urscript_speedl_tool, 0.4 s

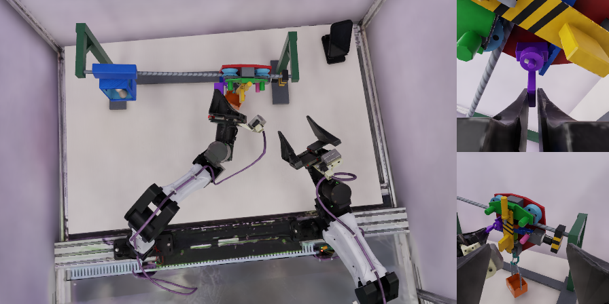R 191 1026 263, -45 -42 79, 87 0 49, 86. L -18 1111 389, 12 -19 97, 36 92 14, 8. Camera 1391, 1 98 19, 100 -1 0

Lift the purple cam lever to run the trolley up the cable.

speedl(in_tool([0.000, 0.000, 0.000, 0.00, 0.00, 0.00]), a=5) # right
rq_move(1) # right
speedl(in_tool([0.000, -0.015, 0.000, -0.08, -0.01, 0.58]), a=5) # left
rq_move(252) # left
